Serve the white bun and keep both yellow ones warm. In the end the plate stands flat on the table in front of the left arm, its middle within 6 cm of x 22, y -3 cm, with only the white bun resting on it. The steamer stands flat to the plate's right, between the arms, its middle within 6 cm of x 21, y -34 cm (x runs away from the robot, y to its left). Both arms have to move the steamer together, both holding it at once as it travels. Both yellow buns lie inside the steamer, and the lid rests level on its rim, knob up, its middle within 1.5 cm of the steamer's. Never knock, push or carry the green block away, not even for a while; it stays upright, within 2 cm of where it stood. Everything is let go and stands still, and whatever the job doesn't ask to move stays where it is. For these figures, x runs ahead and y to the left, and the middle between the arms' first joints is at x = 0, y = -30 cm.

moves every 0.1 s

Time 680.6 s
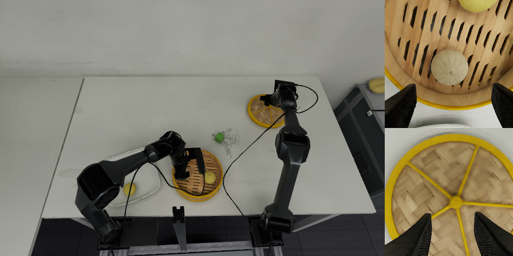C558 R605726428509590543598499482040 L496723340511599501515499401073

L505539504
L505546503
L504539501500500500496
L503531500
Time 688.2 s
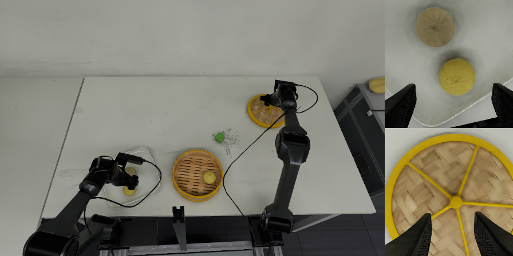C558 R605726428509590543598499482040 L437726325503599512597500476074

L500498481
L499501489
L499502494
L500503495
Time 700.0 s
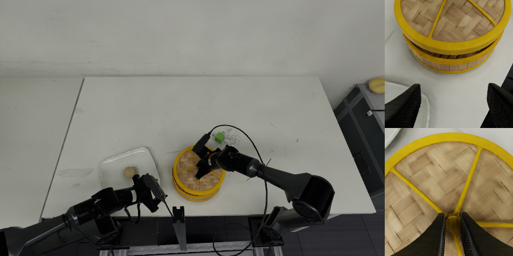C558 R512717341464589528561500579014 L475712316556573539557501418064

R494506496
R497507498
R499505500
hold
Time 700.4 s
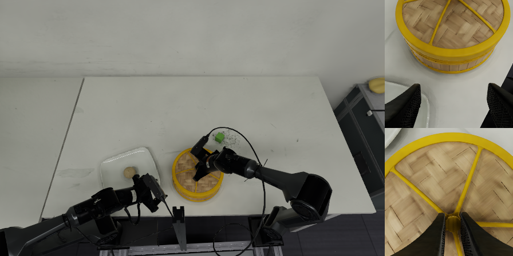C558 R511719340464589528562500579014 L475712316556573539557501418064

hold
hold
hold
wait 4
R500500500500500500523
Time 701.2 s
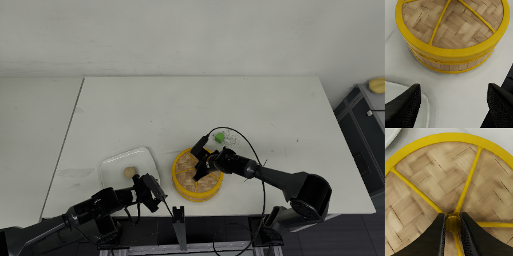C558 R510719340464589528562500579016 L475712316556573539557501418064

R500500500500500500523
R500500500500500500518
hold
hold
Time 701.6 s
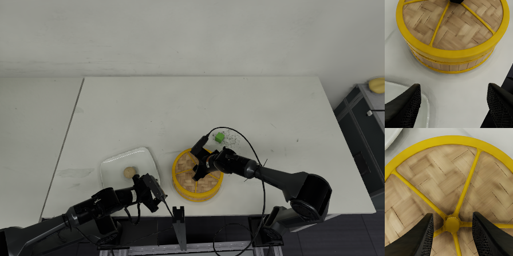C558 R510719340464589528562500579036 L475712316556573539557501418064

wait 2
R507489494
R513477490
R520467483501500501508
R525462480502500501508
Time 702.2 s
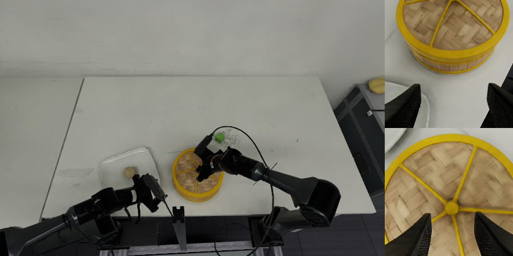C558 R514712337463588529561500579042 L475712316556573539557501418064

R522468483502501502506
R519478486
R512489491
R508496494
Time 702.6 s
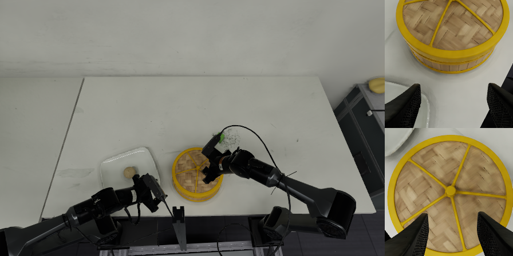C558 R518705334462587531562500578046 L475712316556573539557501418064

R505499496
R503499497
R503499497
R503500498
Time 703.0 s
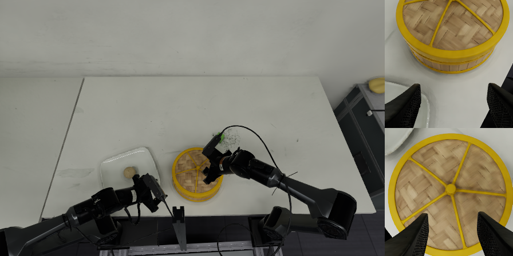C558 R519704333462587531562500578046 L475712316556573539557501418064

R503500498
R502500499
hold
hold
